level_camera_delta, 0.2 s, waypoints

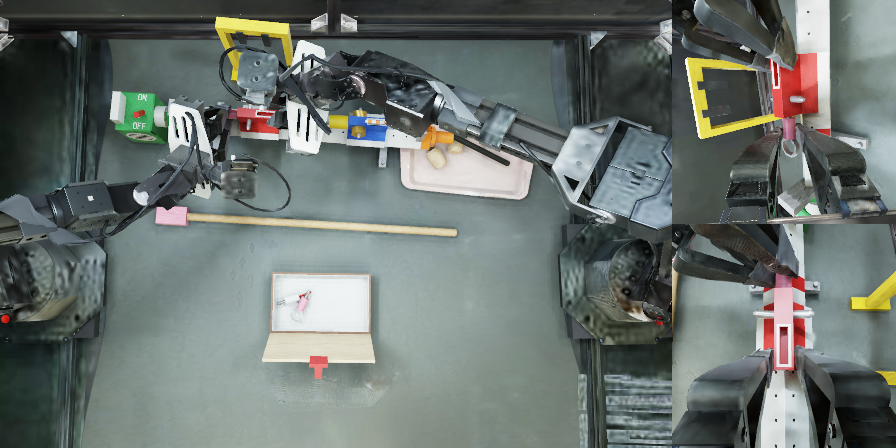R -88 787 248, -60 80 3, 8 1 100, 14. L -159 792 249, 40 61 68, -6 76 -65, 12. Camera 897, 1 99 10, 100 -1 0

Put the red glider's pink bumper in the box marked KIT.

R501501499499500499486 L473499503500500500488
